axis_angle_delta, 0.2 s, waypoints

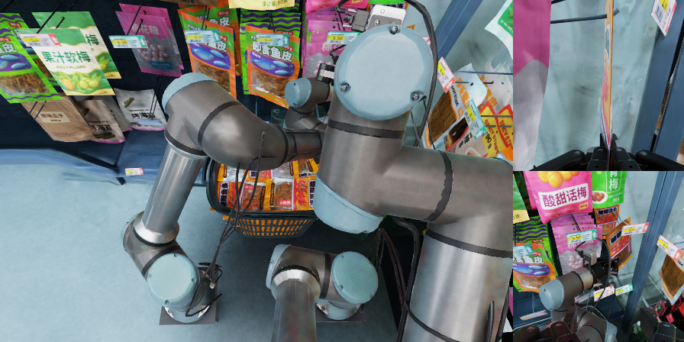R 260 -173 823, 71 -29 -64, -38 -93 0, 70. L 581 -371 566, 40 -89 -21, -89 -43 13, 3. Camera -154 24 1172, 55 -1 -84, -2 -100 0

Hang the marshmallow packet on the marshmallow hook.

right position: 0.0 0.0 0.0; gripper: 7.0
left position: 0.5 -0.1 -0.1; rotation: -0.27 0.57 -0.77 0.1; gripper: 0.0
